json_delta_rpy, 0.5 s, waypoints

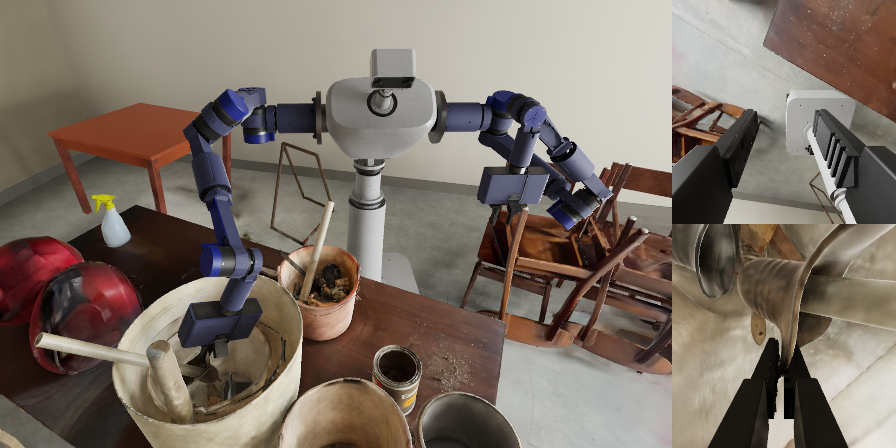R 788 -442 167, 5 -47 -88, 50 -75 43, 3. L 500 299 316, 0 0 -100, 0 -100 0, 35. Base. Camera 1304 -164 862, -83 2 -56, 2 100 0

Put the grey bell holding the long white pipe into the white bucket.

{"right": {"position": {"x": 0.0, "y": -0.1, "z": -25.5}, "grip": 0.00}, "left": {"position": {"x": -0.1, "y": 0.0, "z": 0.0}, "grip": 0.42}}
